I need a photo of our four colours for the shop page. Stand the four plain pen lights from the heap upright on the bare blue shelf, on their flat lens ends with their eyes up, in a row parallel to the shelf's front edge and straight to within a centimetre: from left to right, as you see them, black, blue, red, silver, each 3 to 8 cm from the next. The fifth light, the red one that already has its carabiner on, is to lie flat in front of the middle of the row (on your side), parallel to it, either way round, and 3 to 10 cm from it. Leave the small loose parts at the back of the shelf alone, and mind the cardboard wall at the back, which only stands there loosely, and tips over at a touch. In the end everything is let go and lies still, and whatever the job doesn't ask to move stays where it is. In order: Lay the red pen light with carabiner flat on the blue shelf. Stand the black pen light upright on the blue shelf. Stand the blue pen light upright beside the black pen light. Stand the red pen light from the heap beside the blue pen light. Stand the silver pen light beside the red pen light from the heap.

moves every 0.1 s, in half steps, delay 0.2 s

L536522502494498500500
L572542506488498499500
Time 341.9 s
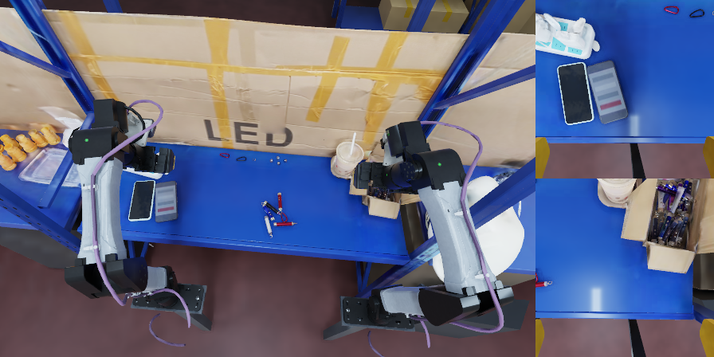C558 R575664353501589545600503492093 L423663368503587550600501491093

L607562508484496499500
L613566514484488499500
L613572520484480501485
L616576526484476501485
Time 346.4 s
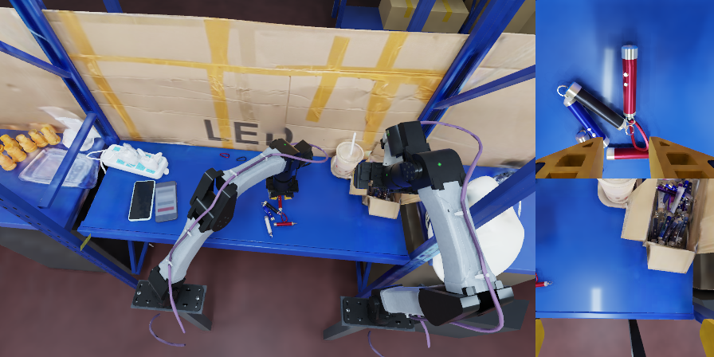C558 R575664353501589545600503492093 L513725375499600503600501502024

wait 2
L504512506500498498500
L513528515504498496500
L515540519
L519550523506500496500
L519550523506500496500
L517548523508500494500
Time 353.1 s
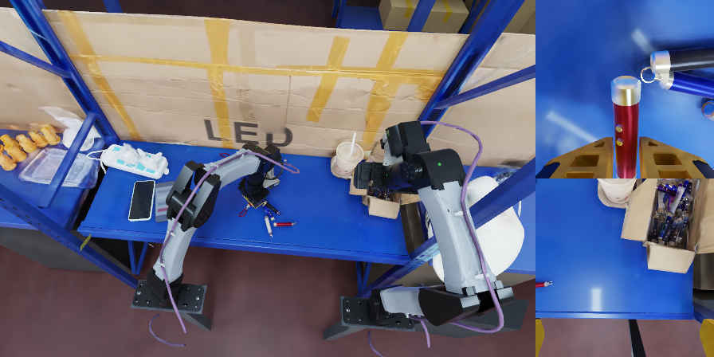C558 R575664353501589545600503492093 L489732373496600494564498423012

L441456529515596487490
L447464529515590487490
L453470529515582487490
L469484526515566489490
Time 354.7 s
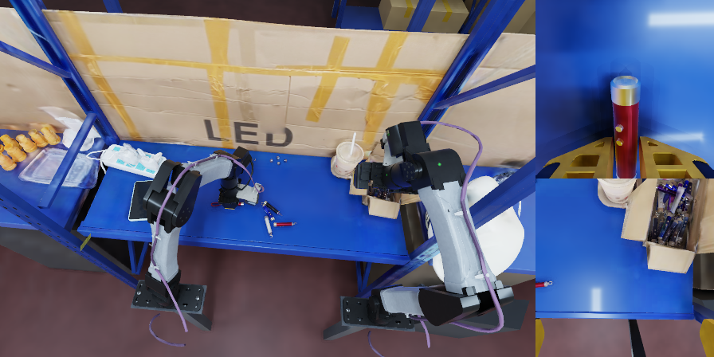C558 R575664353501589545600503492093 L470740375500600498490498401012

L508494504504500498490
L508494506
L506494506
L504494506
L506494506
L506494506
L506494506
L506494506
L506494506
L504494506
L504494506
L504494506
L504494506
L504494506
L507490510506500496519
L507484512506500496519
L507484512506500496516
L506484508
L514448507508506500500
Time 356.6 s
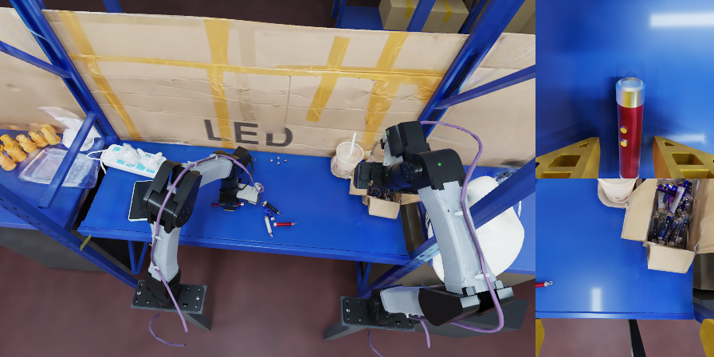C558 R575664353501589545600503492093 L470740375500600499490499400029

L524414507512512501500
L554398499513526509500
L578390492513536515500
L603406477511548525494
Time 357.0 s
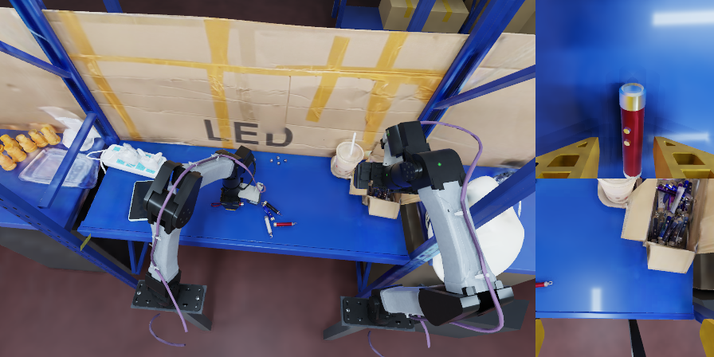C558 R575664353501589545600503492093 L473737376499600502487502401029

L612428462510556538494
L610454458508560546495
L598478461507560552500
L562500467505548550500
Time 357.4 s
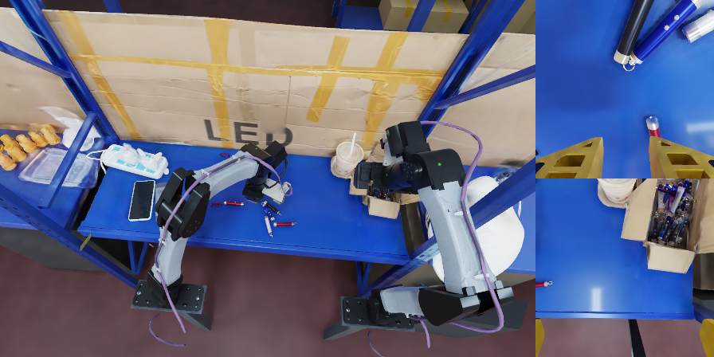C558 R575664353501589545600503492093 L496721375497599516462514408024

L537508478502540546500
L501522486498526538500
L484532495496516532500
L472536497493510526500
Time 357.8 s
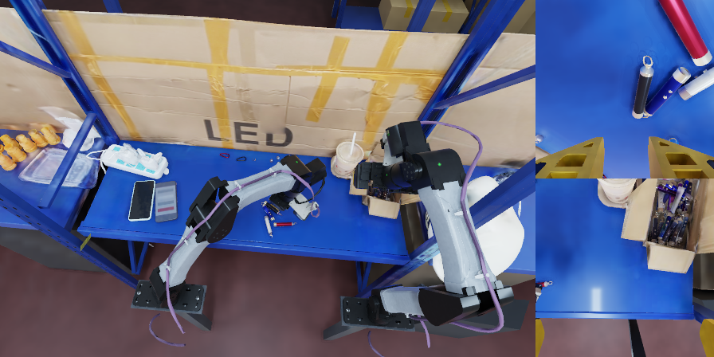C558 R575664353501589545600503492093 L513722369485596524439510422023

L476536497493508522500
L478526499495506516500
L480516497495504514500
L480512497495504512500
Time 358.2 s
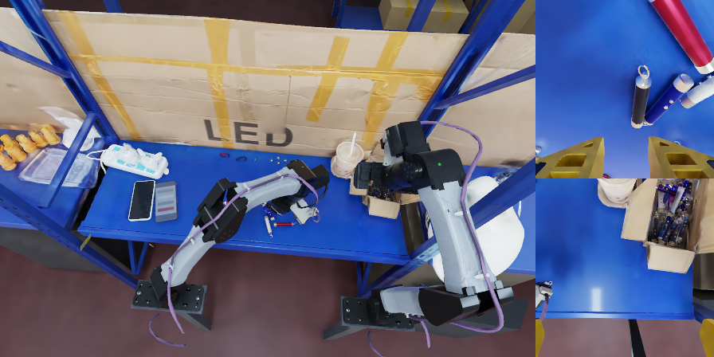C558 R575664353501589545600503492093 L512727369479595524435505424023

L482510499495504512500
L482510499495504512500
L482510497495504512500
L482510497495504512500
L482510499495504512500
L482510499495504512500
L482510499495504512500
L482510497495504512500
L484510497495504512500
L484508497497504510500
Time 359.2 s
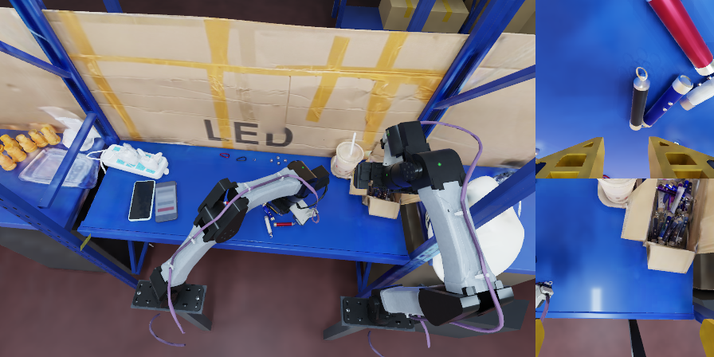C558 R575664353501589545600503492093 L512727369478595524435504424023

L486502497497504510500
L486500497496504508500
L486502497496504508500
L486502497496502508500
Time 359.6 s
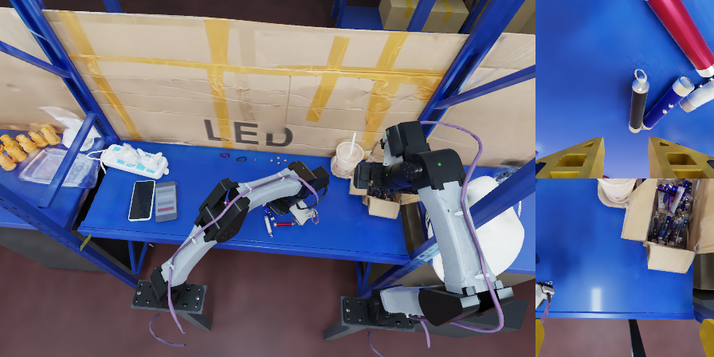C558 R575664353501589545600503492093 L511728369477594524435503424023

L486502497496502508500
L486502497496502508500
L486502497496502508500
L486502497496502508500
L486502497496502508500
L490502497496502506500
L494500496
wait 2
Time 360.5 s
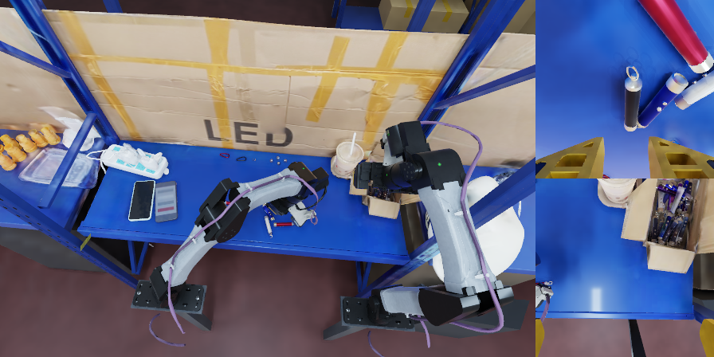C558 R575664353501589545600503492093 L510729369474594523434500425023

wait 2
L504512504502502498500
L508526506504502496500
L508538506
L510546505504502494500
L515544509504502492500
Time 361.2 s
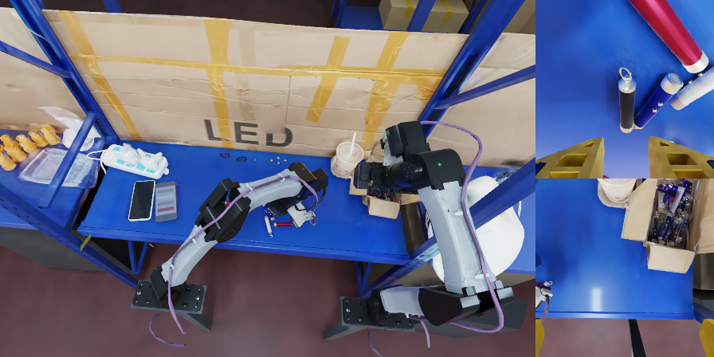C558 R575664353501589545600503492093 L509730368473594522433498425023

L517544509506502492500
L517540509506500492500
L517536509506500492500
L515532511504500492500
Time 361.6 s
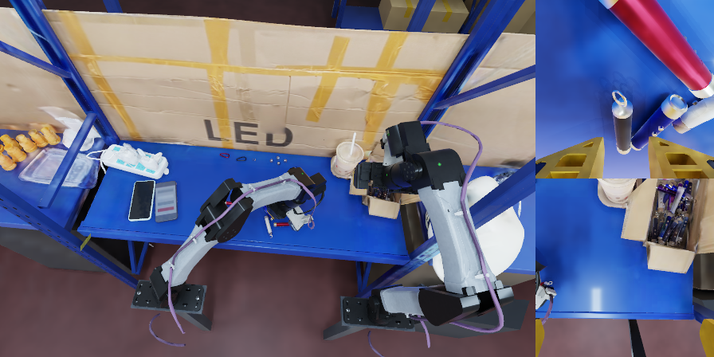C558 R575664353501589545600503492093 L508735368473594522433498426023

L515532509504500492500
L508522506502500496500
L504512500
L504508500
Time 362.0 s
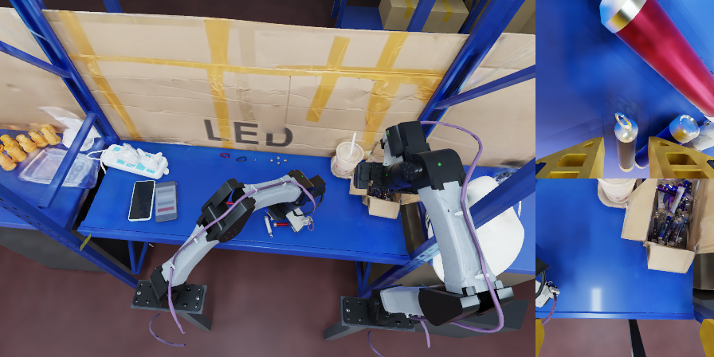C558 R575664353501589545600503492093 L509738368473594522433498426023

L504506500
L506504502
L508502504
L508502506
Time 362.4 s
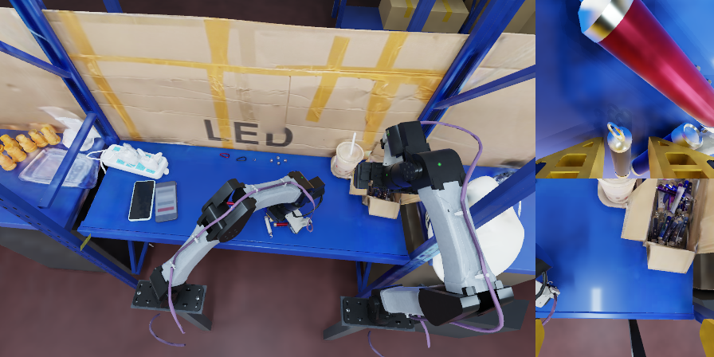C558 R575664353501589545600503492093 L508740367472594522433497426023

L508502506
L508502504
L510502503
L510502503
L508502506
L508502506
L508502506
L508502504
L504500502502500498477
L502500500500500500477
L498500498498500500489
L498498498498500500489
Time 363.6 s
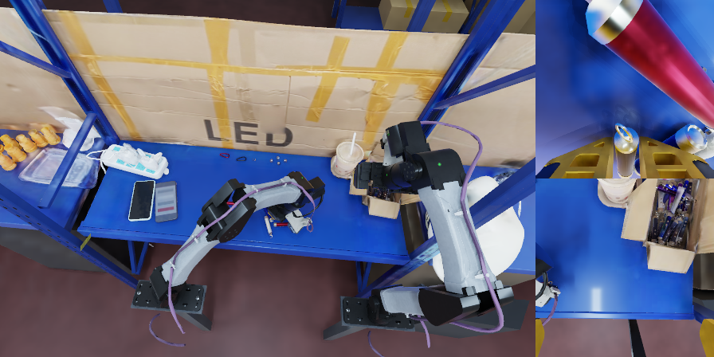C558 R575664353501589545600503492093 L508740368472593523432498426012

L498498498498500500489
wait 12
L500478498502496496490
L500456498504492494490
L498434500507486488490
L496414504511482481490
L489398513516472469490
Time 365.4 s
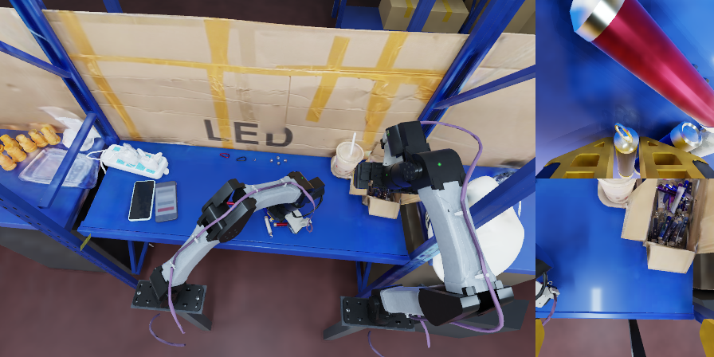C558 R575664353501589545600503492093 L507739367471593522433496426011

L475398519520464461490
L458410530525450451490
L458420542533442440490
L467426552540438432490
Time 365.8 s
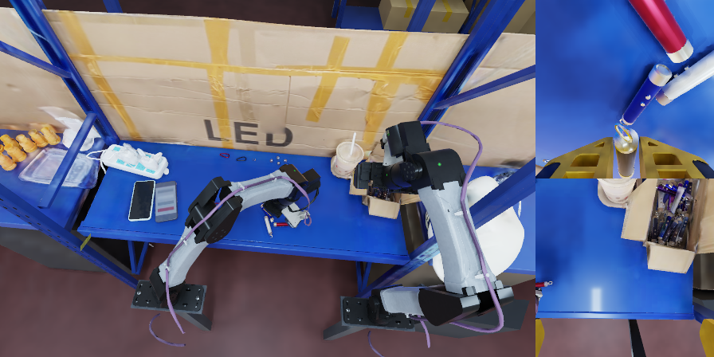C558 R575664353501589545600503492093 L503728367477595523441505419011

L475426561544436426490
L482428567548434421490
L482428571550434419490
L480430573552434417490
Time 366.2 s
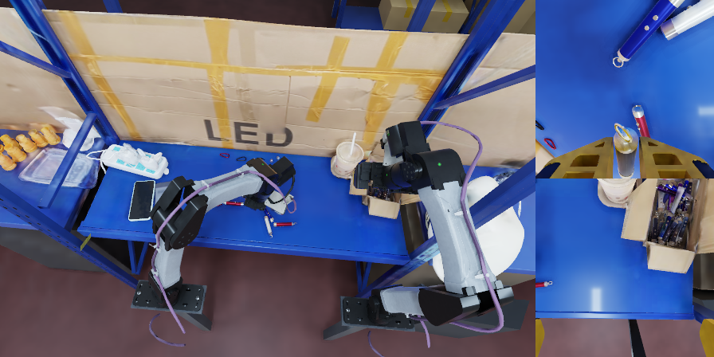C558 R575664353501589545600503492093 L490720370490595530470526408011

L480428575552434417490
L480426577554434417490
L480424581556436417490
L476424579558436417490
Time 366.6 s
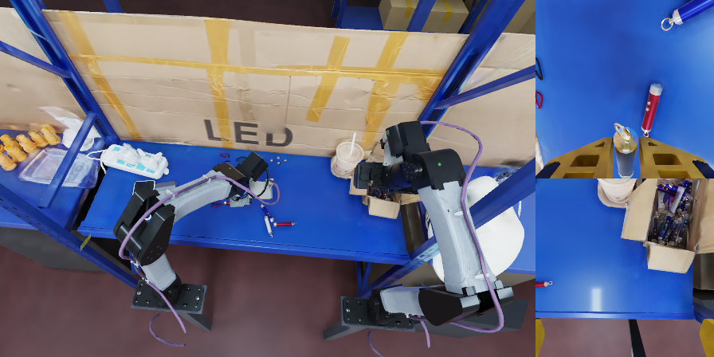C558 R575664353501589545600503492093 L480716374503590544509544411011

L472422582558436415490
L470420582560436415490
L468418584564436415490
L464418582566436416490
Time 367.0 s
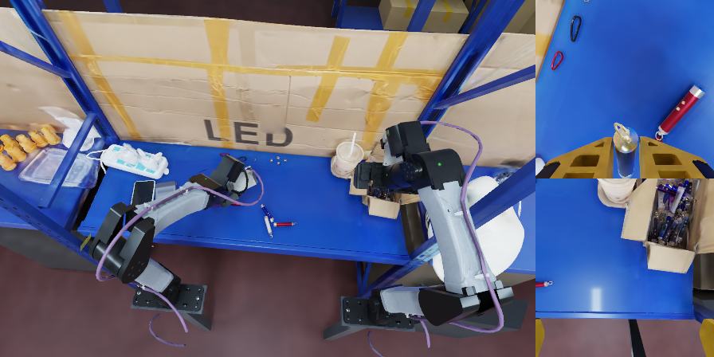C558 R575664353501589545600503492093 L470714380509579560548550428011

L460416582566436416490
L454414583568434416490
L448412581572434416490
L444414577572434420490
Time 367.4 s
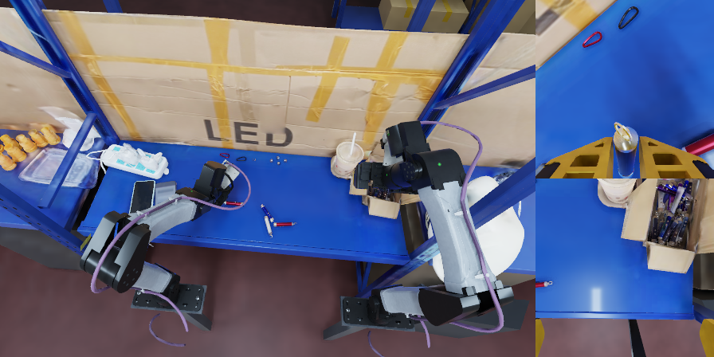C558 R575664353501589545600503492093 L461716385508567574580540455011

L440420575572434422490
L450438569567442432490
L455456558559450441490
L468466548554464455490
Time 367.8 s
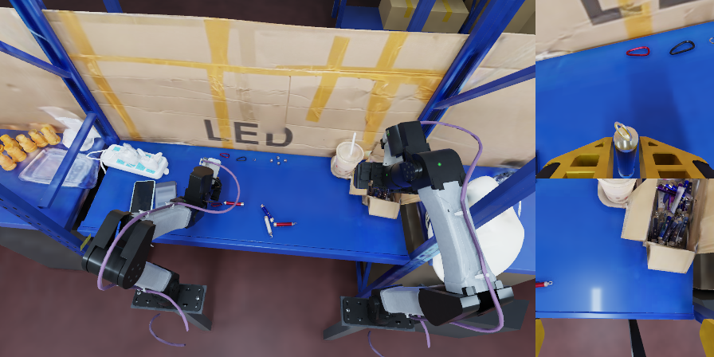C558 R575664353501589545600503492093 L452716391500551586597520488011

L478468543550472465490
L488466539545480474490
L492464534543486478490
L494456532541488482490
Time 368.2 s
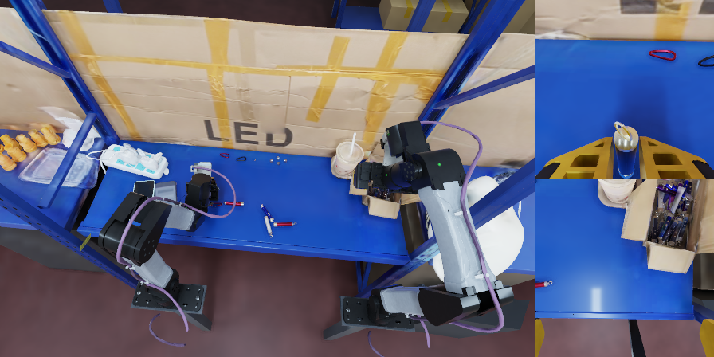C558 R575664353501589545600503492093 L448723394494545589600507504011

L494452530537488484490
L493450528535490484490
L493456524531490486490
L491460522529490486490
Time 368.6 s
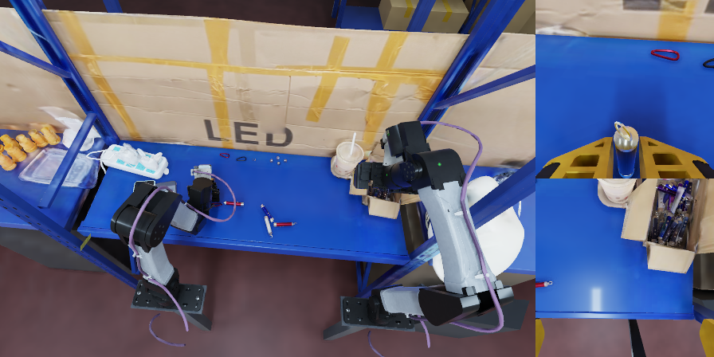C558 R575664353501589545600503492093 L448726396493541591600504506011

L491464519527490489490
L493474514522492491490
L493484510516494493490
L494490504510494497490
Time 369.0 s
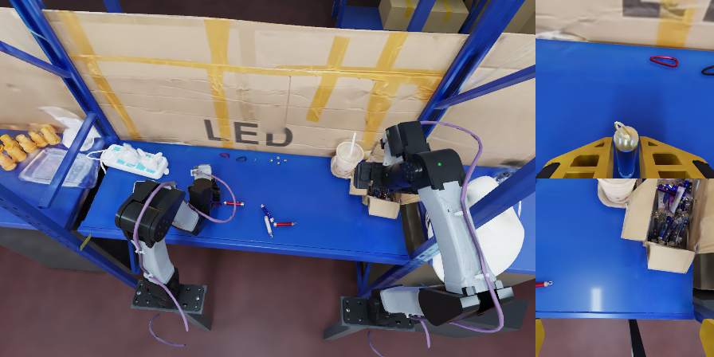C558 R575664353501589545600503492093 L448726397493538592600502506011

L496494500504496500490
L496494498
L496494498504496500490
L496494498504496500490
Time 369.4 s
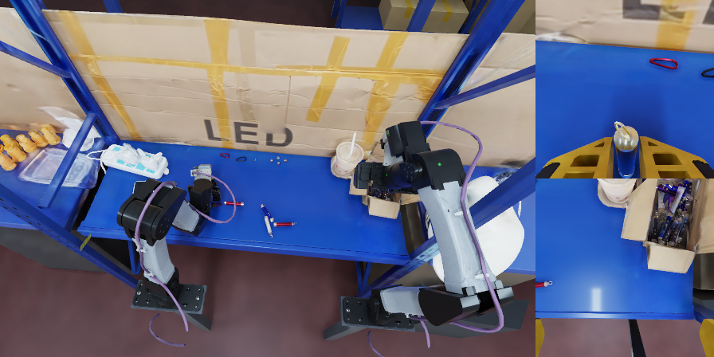C558 R575664353501589545600503492093 L448726397493537593600502506011

L494494500504496500490
L494494500504496500490
L494494500504496500490
L496494498504496500490
L496494498504496500490
L496494498504496500490
L494494500504496500490
L494494500504496500490
L494494500504496500490
L496494500504496500490
L496482504510496497490
L499468510514496495490
L501460512518496495540
L503454514520498493540
L503452516520498493536
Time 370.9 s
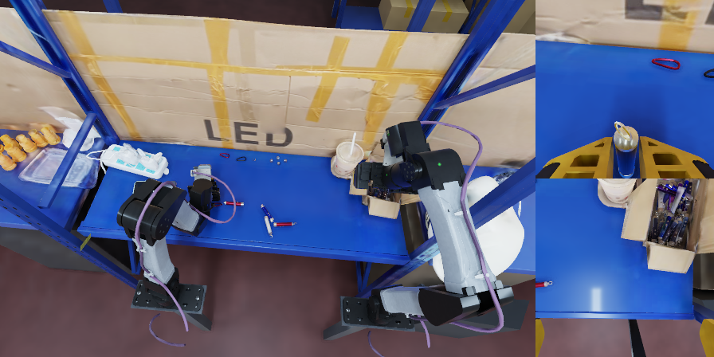C558 R575664353501589545600503492093 L447726397492537593600502507016

L505450518522498493509
L508422498519500489500
L511394479517502485500
L526388467507506478500
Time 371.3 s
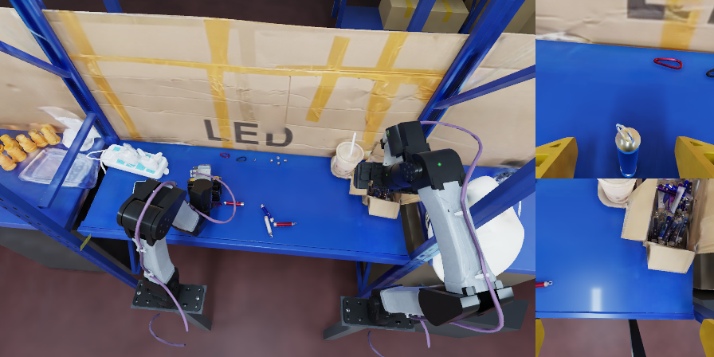C558 R575664353501589545600503492093 L447726397492537593600503508057

L542404464495510474500
L562454463468514470500
L578482468450518465500
L597490473440518459495
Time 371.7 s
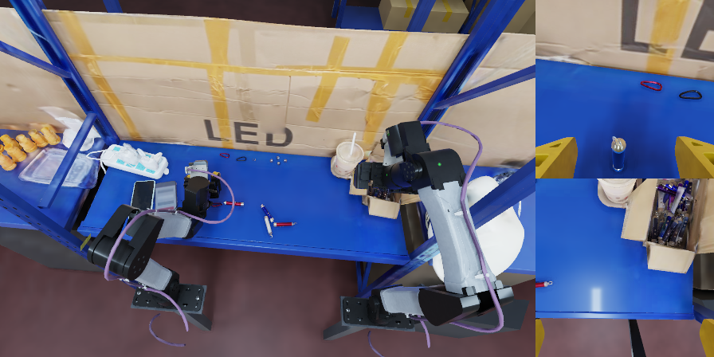C558 R575664353501589545600503492093 L449712392495533594600497506057

L605494470434516455495
L608498464426512456487
L608502460422506456490
L606512456416500460485
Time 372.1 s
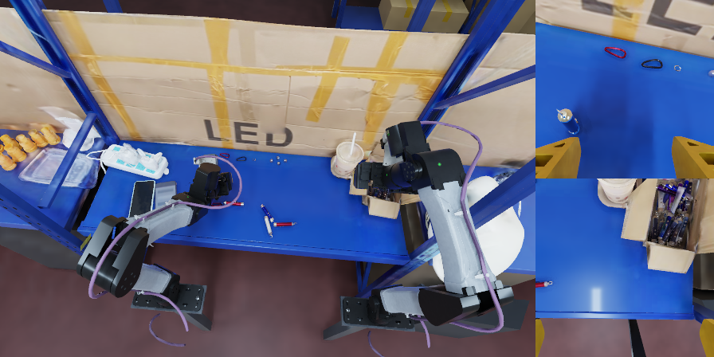C558 R575664353501589545600503492093 L462710388510559580598482502051

L604514450414494464490
L599516447410488471493
L597516443409484477500
L591518437407478483500
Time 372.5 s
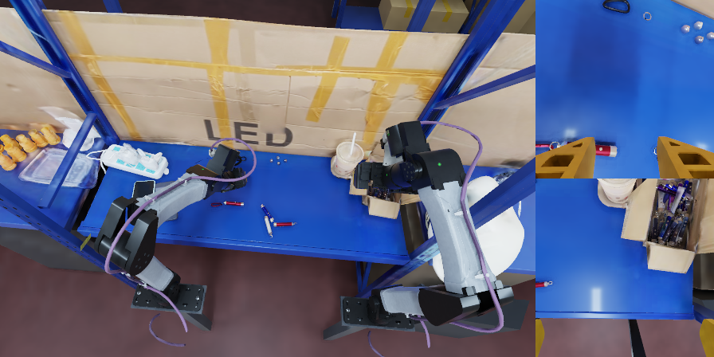C558 R575664353501589545600503492093 L477712385520583551595470511034

L587516433405474489500
L578516430408470495500
L572514430410468501500
L554524431420472504500
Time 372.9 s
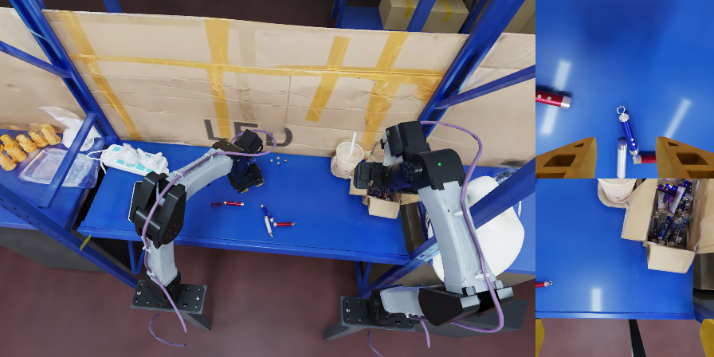C558 R575664353501589545600503492093 L490715381522595520592473529033

L541528434430474508500
L523532443448480507500
L516530457462484504500
L513526471474490501500
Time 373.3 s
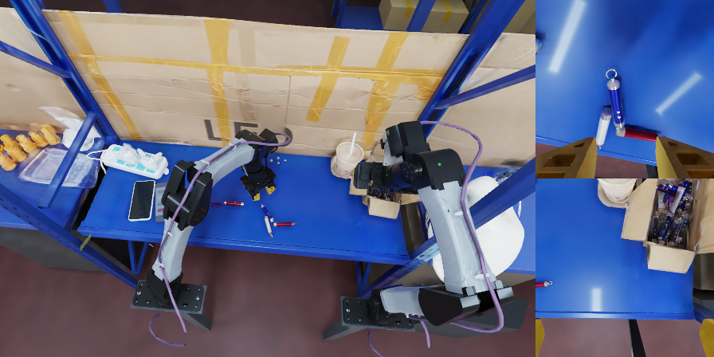C558 R575664353501589545600503492093 L499723374518597484587492548033

L513526481482492499500
L513516485486494499500
L513508487490494497500
L513502489492496496500
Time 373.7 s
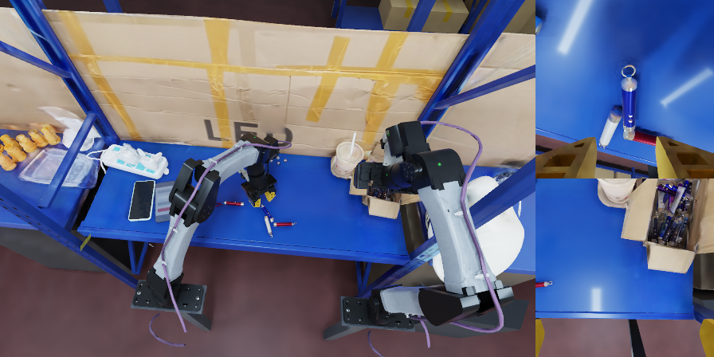C558 R575664353501589545600503492093 L499728371515596475586500552033

L513502489492496496500
L513502489492496496500
L513500489492496496500
L515502489492496496500
L513502489492496496500
L513502489492496496500
L513502489492496496500
L513502489492496496500
L513502489492496496500
L514500491492496496500
L510500493494498496500
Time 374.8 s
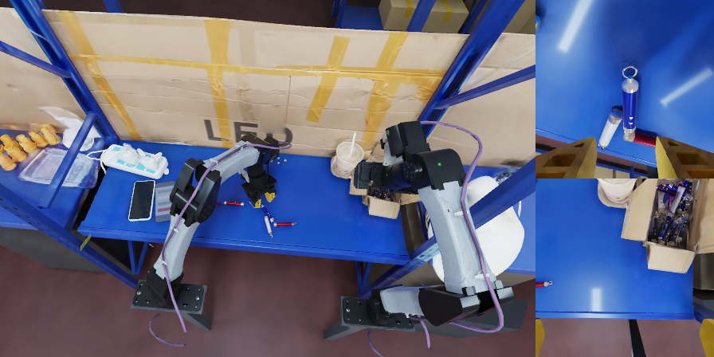C558 R575664353501589545600503492093 L499728370515595474585501553033

L506496498
L504492500
L504492500
L502492500
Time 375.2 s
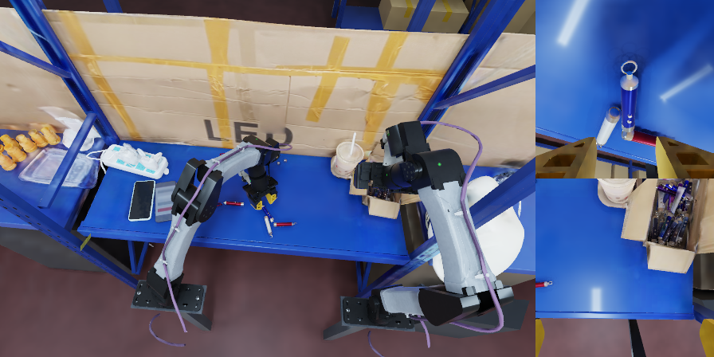C558 R575664353501589545600503492093 L500729369517594471585502553033

L502492502
L502492502
L502492502
L502494502
L500494500
L500496500
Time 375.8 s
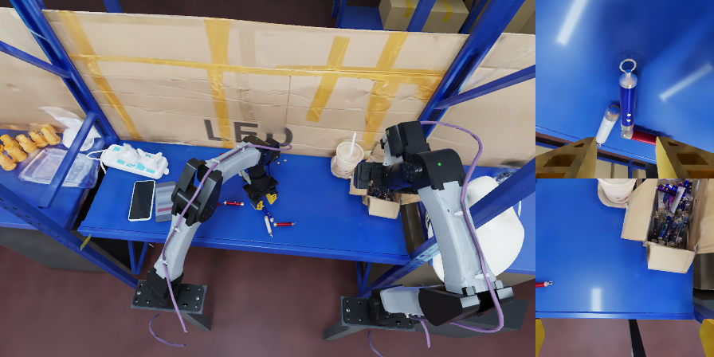C558 R575664353501589545600503492093 L501729369517594471585501553033

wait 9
L508512508504500498500
L517528513508502496500
L517540513508502496500
L517552511506502494500
L510558507504502496500
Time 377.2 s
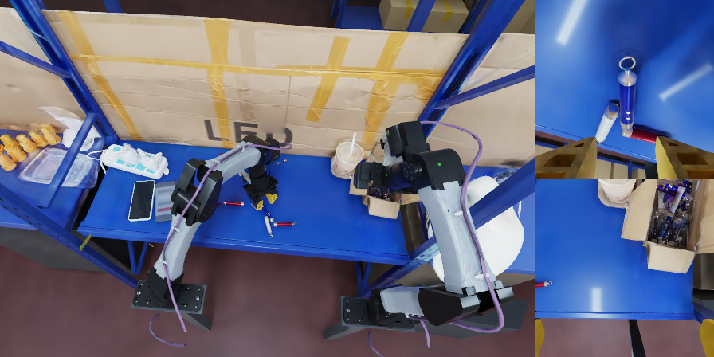C558 R575664353501589545600503492093 L501729369517594471585501553033

L506558506
L506552508
L506546508506502496500
L506542508506502496500
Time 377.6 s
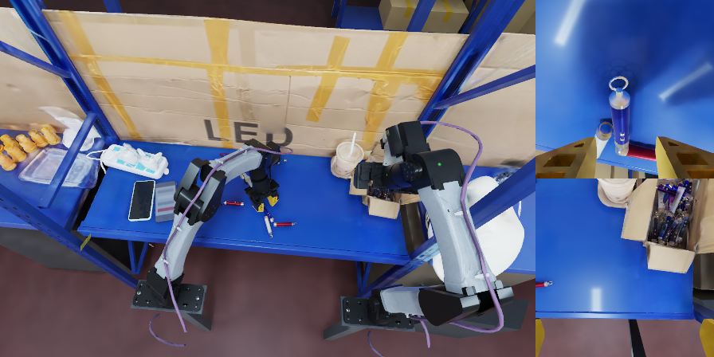C558 R575664353501589545600503492093 L502734369518594471585500553033

L506542506
L500530500500502500500
L495520490496502502500
L493516490
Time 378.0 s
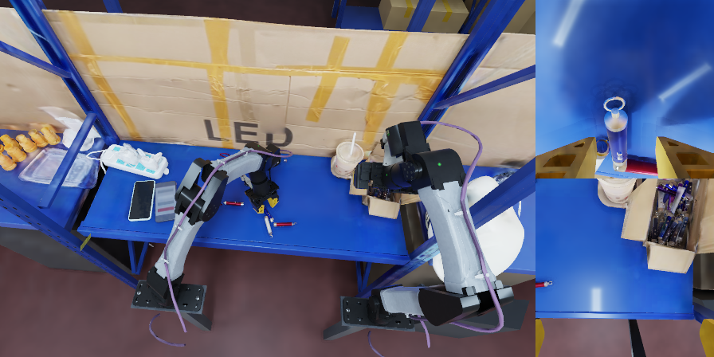C558 R575664353501589545600503492093 L502737370518594472585500553033

L495512490
L496512492
L496512492
L495512490
L495512490
L496512492
L496514492
L496512492
L496512492
L496512492
L496512492
L495512490
L496512492
L496512492
L496512492
L496512492
L496512492
L496510494
L498510494
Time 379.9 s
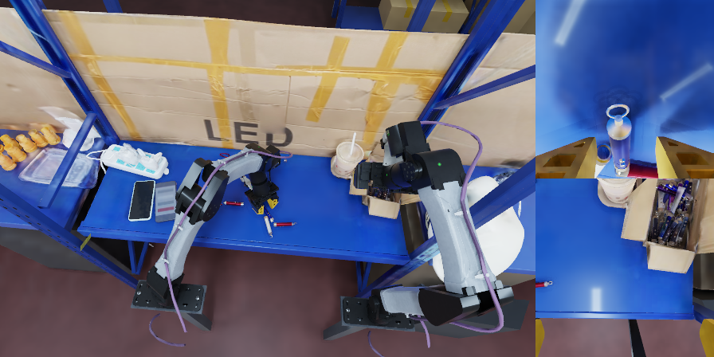C558 R575664353501589545600503492093 L502738369518594471585500553033

L498508496
L498508496
L498508496
L500504498500500500467
L500498500500500500467
